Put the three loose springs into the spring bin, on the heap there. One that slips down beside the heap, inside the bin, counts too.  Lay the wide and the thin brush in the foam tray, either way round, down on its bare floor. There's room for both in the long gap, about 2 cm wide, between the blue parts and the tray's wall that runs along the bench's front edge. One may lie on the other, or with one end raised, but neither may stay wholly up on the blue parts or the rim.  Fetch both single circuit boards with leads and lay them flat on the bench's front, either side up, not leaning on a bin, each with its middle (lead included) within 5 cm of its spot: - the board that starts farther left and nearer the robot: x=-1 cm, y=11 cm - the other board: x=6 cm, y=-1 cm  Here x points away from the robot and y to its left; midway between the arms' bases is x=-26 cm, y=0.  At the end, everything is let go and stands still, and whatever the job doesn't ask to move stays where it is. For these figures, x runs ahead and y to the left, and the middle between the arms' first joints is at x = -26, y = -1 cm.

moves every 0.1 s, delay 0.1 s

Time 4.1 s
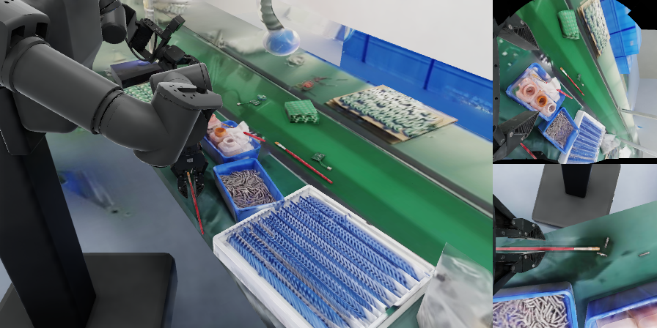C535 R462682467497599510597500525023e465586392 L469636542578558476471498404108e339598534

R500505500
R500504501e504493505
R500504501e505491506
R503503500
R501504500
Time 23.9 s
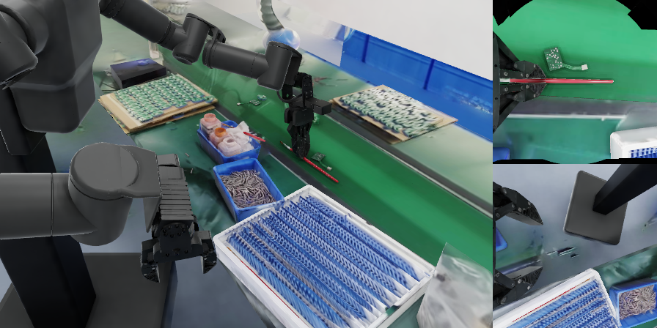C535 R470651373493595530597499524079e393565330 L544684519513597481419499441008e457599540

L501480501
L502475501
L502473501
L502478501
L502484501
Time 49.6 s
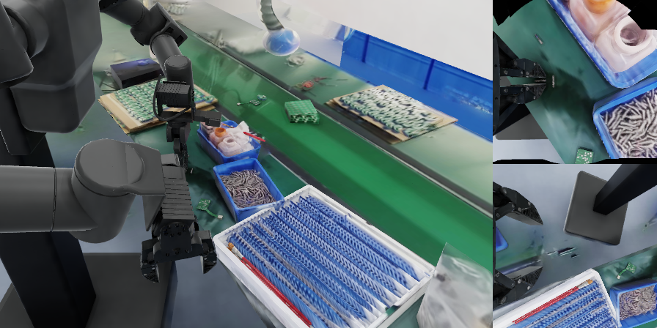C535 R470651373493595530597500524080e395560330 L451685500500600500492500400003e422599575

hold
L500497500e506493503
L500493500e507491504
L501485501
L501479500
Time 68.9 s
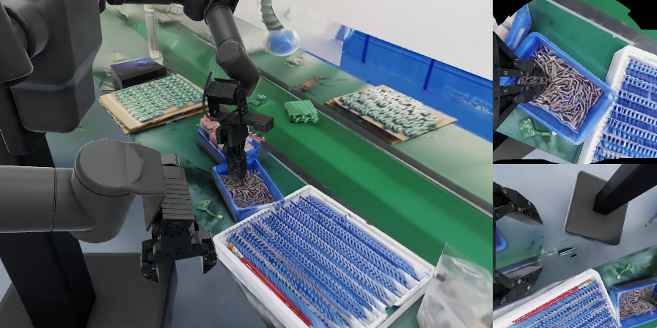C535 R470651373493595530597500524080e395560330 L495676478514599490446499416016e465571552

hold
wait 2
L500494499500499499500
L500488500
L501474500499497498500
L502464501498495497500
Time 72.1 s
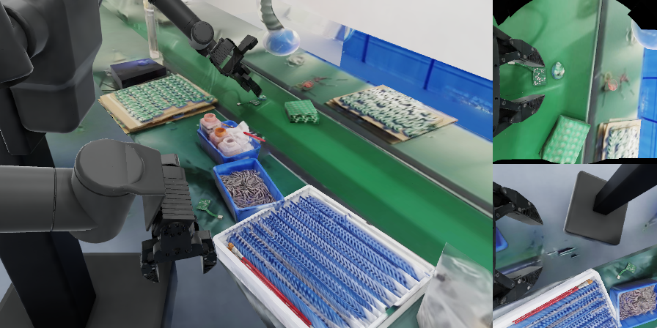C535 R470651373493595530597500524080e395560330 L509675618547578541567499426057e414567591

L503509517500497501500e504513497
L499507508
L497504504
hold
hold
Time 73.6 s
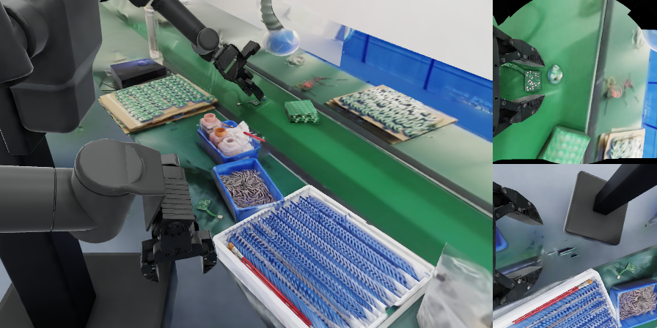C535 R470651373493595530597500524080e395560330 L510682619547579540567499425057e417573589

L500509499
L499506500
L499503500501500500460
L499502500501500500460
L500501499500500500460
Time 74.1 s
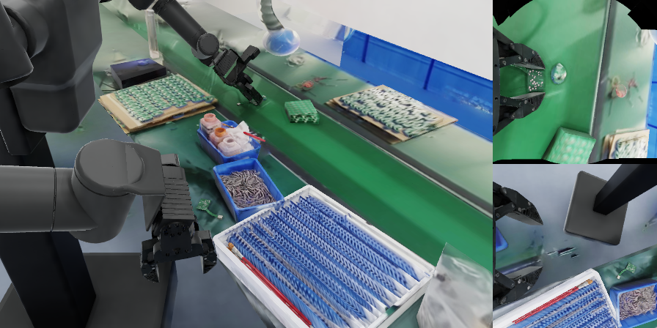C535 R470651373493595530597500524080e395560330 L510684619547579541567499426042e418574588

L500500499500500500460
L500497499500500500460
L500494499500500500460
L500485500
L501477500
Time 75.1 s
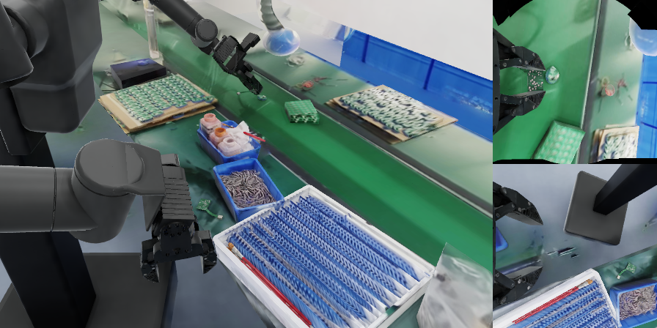C535 R470651373493595530597500524080e395560330 L510672618546579541567499426042e413568591

L501496500
hold
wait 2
L500494498500501500490
L500489497
L498483488500504500490
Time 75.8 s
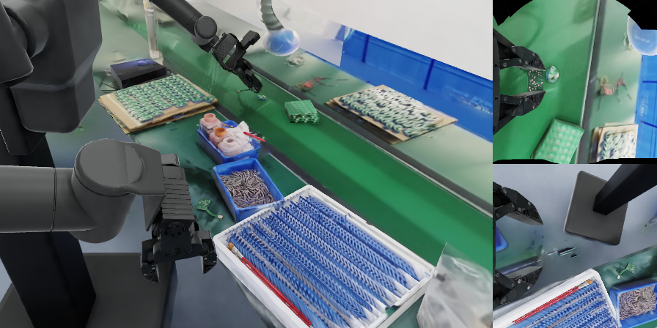C535 R470651373493595530597500524080e395560330 L509669618546579540566499425042e411565591

L495479478500507500490
L490479462500509500490
L487480450500510499490
L485484440500512499490
L481487439500512500490
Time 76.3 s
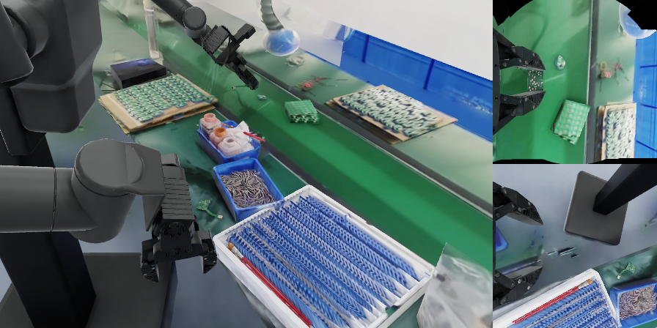C535 R470651373493595530597500524080e395560330 L505659598553578533553499415042e404559593

L479489437499512501490
L480488437499512501490
L481488437500512500490
L481488437500512500490
L479490436499512501490e503494500
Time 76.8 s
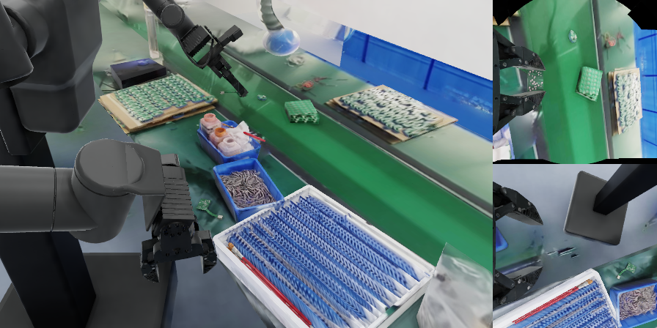C535 R470651373493595530597500524080e395560330 L495652567558578521534500406042e399555593

L480491437499512500490e507497500
L479495436500513500490
L478499434499513501490
L479501433499512501490
L479502434499512501490
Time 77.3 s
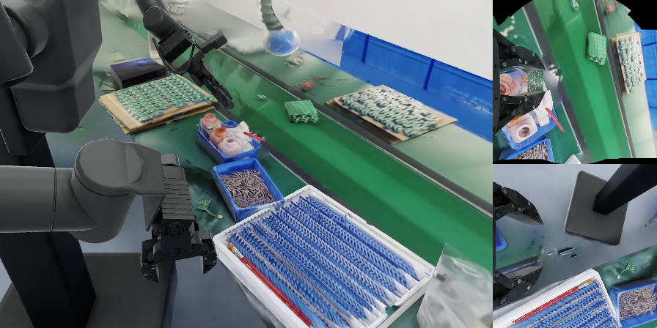C535 R470651373493595530597500524080e395560330 L485649536562578509514500401042e404560592

L479503433499513501490
L479502435499513501490
L479502434499513501490
L479501434499512500490
L481506440498512500490e518551478
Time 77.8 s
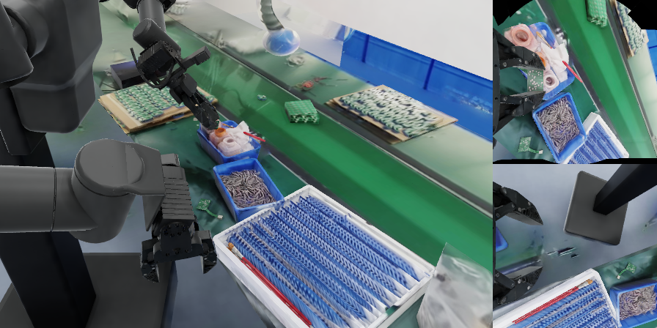C535 R470651373493595530597500524080e395560330 L475650503562578496493501400042e415578587

L483512447498511501490e511547476
L489524466500508501490
L492532476500508501490
L494543490500507501490
L496548497500506501490
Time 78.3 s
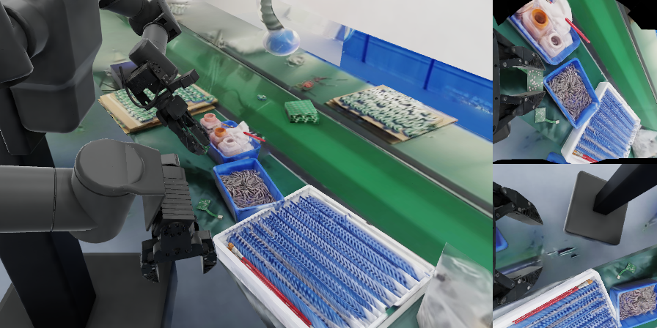C535 R470651373493595530597500524080e395560330 L471662486560578483475498403042e419594579

L496549503501504501490
L497545501501504501490e489514494
L497536501501503501490e490512494
L498527501500502501490
L499516500
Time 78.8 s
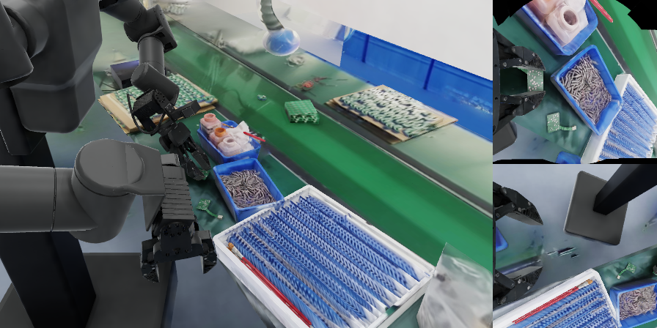C535 R470651373493595530597500524080e395560330 L470681486558579480469499405042e416599577

L499508500
L499503499500500500514
L499502499500500500513
L499501499500500500511
hold
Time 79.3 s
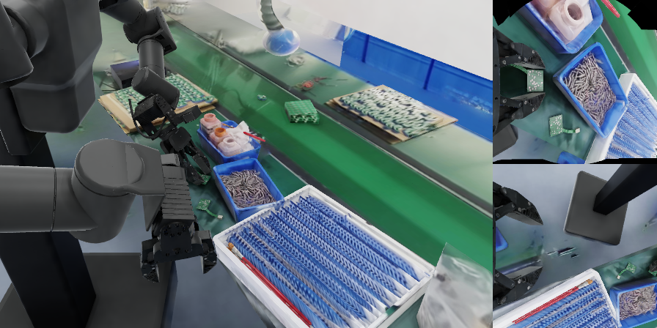C535 R470651373493595530597500524080e395560330 L470683487558579480469499405053e416600577

hold
hold
L499495501500501500500
L499489502500502501500
L497476509501504503500
L498464514502506504500
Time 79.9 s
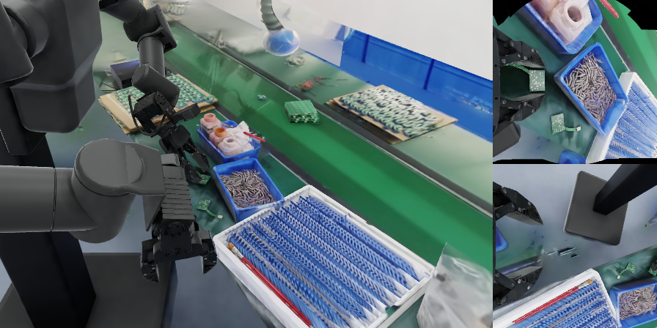C535 R470651373493595530597500524080e395560330 L468679488555581479466499406054e415594580

L497453523503509504526
L496446529503512505526
L495445534504512505519
L497446535504511504507
L498459529504510504500
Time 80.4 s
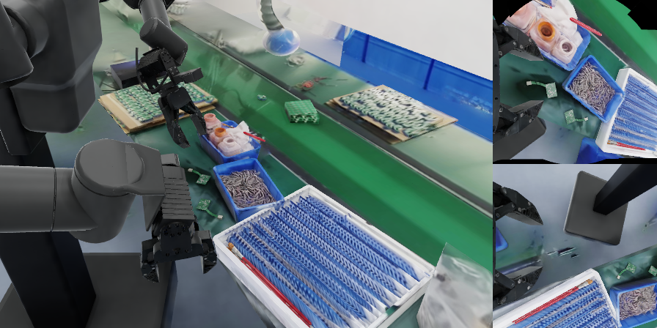C535 R470651373493595530597500524080e395560330 L462656502539588474448498414079e412571590

L502470524504508502500
L502485514502505501500
L502495508502503500500
L500499503
L502499501
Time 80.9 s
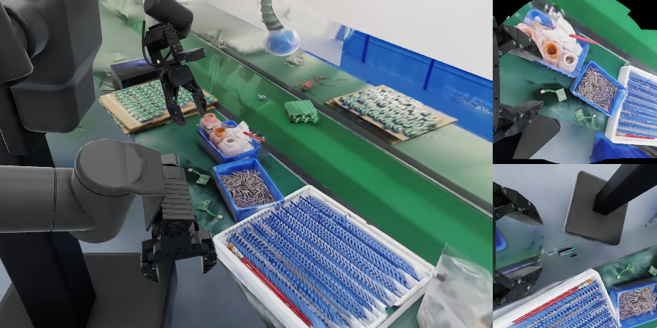C535 R470651373493595530597500524080e395560330 L461649509534591475441500419079e407559592

hold
hold
hold
hold
hold
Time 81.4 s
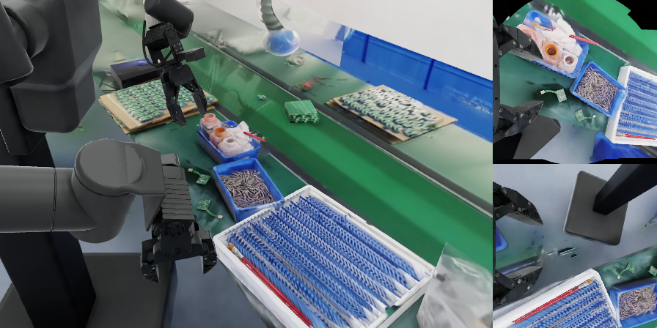C535 R470651373493595530597500524080e395560330 L462649509534591475441500419079e408559592

hold
hold
hold
hold
hold
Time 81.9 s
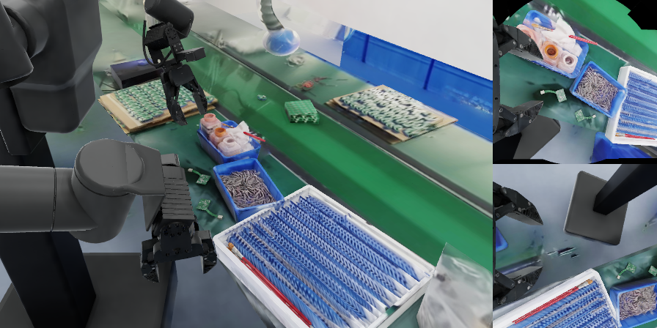C535 R470651373493595530597500524080e395560330 L462649509534591475441500419079e408559592

hold
hold
hold
hold
hold
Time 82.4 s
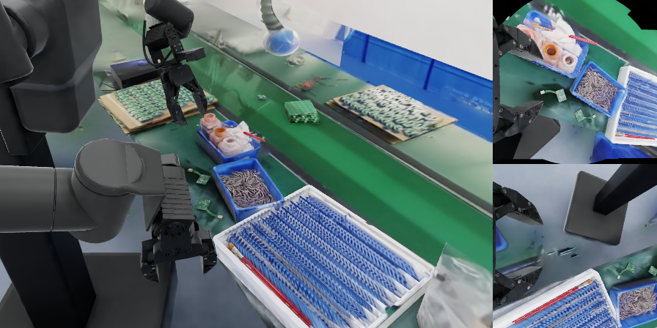C535 R470651373493595530597500524080e395560330 L462649509534591475441500419079e408559592

done
